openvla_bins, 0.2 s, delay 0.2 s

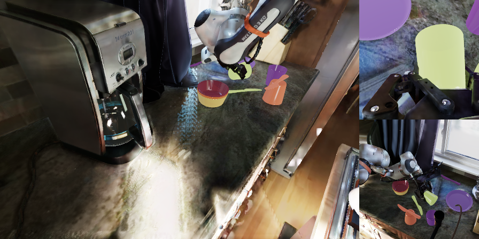R 266 -207 880, 56 37 74, 54 51 -67, 66. Camera 422, 2 -78 -63

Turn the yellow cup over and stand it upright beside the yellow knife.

128 131 130 129 130 126 76
